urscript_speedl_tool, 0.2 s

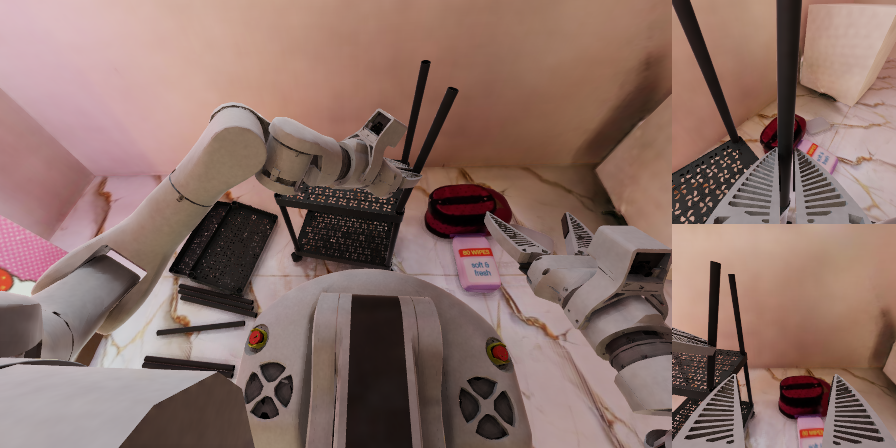R 315 412 279, 7 35 93, 100 -2 -7, 119. L 143 442 428, 66 61 45, 57 -1 -82, 17. Base. Head 5 55. Camera 950, -5 82 57, 100 6 0

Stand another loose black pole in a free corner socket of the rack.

speedl(in_tool([0.000, 0.000, 0.000, 0.00, 0.00, 0.00]), a=5) # right
rq_move(3) # right
speedl(in_tool([0.003, -0.005, 0.000, 0.00, 0.00, 0.00]), a=5) # left
rq_move(255) # left
set_base([0.000, 0.000, 0.00])
set_head([0.00, 0.00])
